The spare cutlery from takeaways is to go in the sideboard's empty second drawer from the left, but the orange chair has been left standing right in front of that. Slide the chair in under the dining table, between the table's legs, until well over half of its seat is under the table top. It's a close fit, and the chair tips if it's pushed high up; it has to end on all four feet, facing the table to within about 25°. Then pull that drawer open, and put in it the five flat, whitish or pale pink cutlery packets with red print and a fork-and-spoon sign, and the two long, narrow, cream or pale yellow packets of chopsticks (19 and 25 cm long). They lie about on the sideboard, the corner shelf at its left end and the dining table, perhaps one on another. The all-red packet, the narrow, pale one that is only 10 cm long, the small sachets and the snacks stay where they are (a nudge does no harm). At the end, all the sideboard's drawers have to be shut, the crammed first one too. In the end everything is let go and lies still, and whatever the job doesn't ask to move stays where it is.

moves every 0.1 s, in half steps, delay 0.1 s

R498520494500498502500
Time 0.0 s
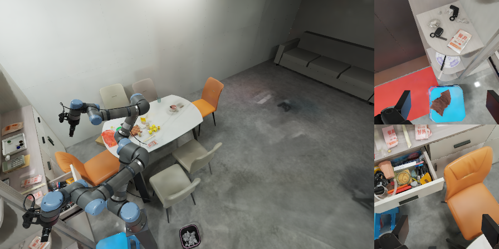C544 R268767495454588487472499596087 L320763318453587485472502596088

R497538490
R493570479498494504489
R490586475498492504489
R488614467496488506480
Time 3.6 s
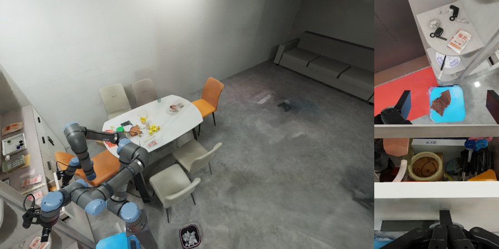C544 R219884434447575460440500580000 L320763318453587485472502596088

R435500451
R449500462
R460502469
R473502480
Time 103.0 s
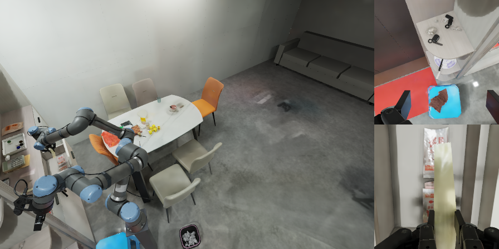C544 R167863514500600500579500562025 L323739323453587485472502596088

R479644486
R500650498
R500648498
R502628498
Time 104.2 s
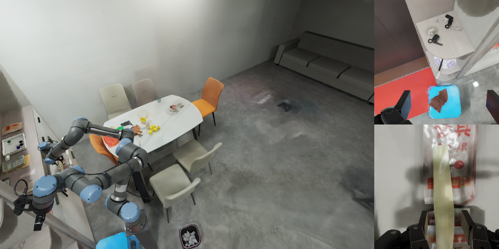C544 R165907512500600500580500560044 L323739323453587485472502596088

hold
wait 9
R500480500
R500462500
R500426500
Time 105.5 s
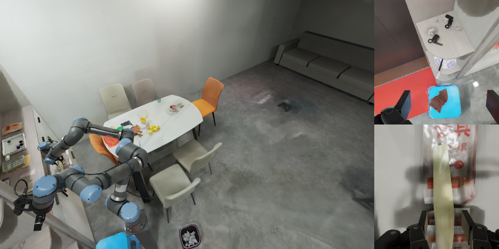C544 R165905512501600500580500560044 L323739323453587485472502596088

R498404500
R498376500
R498364500
R498352498
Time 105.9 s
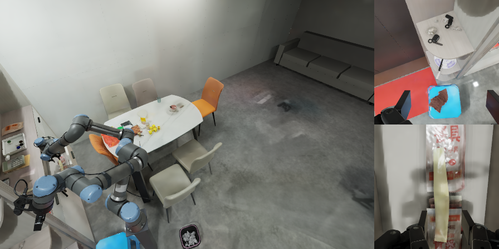C544 R165885512501600500580499560044 L323739323453587485472502596088

R498350496
R500358474500488502500
R500364452500480502500
R501398410500460502500
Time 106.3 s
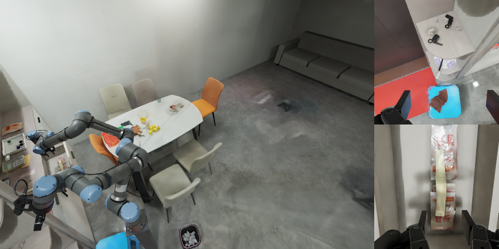C544 R165863509501600500577500563044 L323739323453587485472502596088

R500422386500450500500
R502454364500438500500
R502462364500438500500
R502472360500436502500
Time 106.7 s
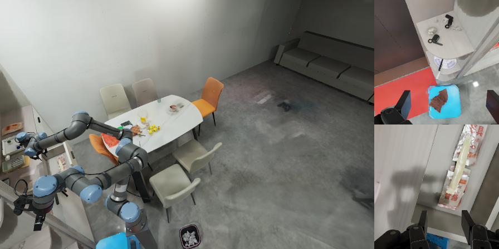C544 R165850485501600500548500587044 L323739323453587485472502596088

R502474360500434500500
R502478360500432500500
R502478362500432500500
R504478360500434500500
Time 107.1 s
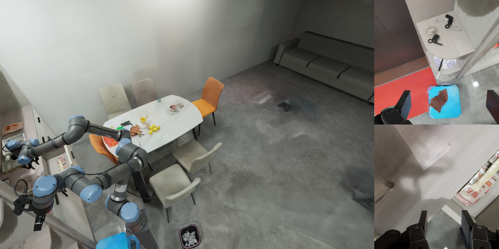C544 R166845460500600500508500600044 L323739323453587485472502596088

R504478360500434500500
R504478362500436500500
R504478364500436500500
R503482380500446500500
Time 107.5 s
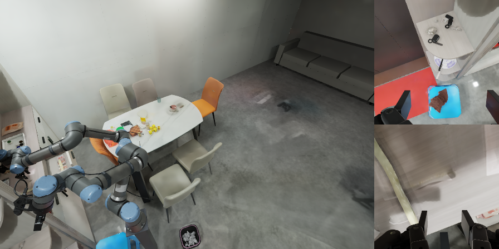C544 R166841434500600500466500594044 L323739323453587485472502596088

R504484396500454500500
R501490428500470500500
R502492446500478498500
R502496474500490498500
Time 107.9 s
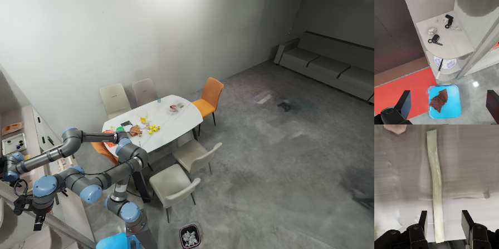C544 R166839420500600500447500585044 L323739323453587485472502596088

R503498488
hold
hold
R500496500
